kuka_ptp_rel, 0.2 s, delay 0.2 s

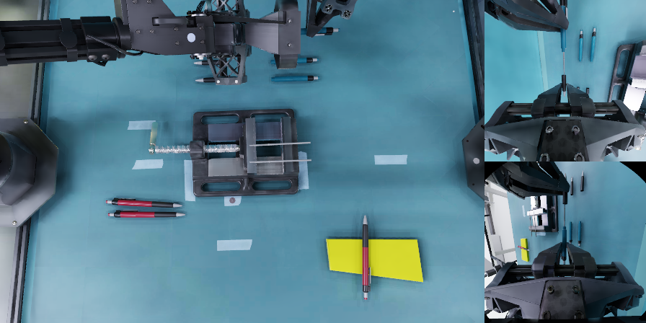R joints -47 22 2 35 78 -53, 223 -98 126, -48 33 -81, 86 1 -51, 9. L joints 17 16 8 32 46 1, 214 23 121, 48 -23 -85, -87 0 -49, 8. Camera -156 1 782, 22 3 -98, -1 -100 -4

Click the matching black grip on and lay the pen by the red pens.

R: GRIP(0.0)
L: PTP_REL {A1 -0.22, A2 0.63, A3 -1.20, A4 -0.21, A5 0.58, A6 0.18}
L: GRIP(0.0)
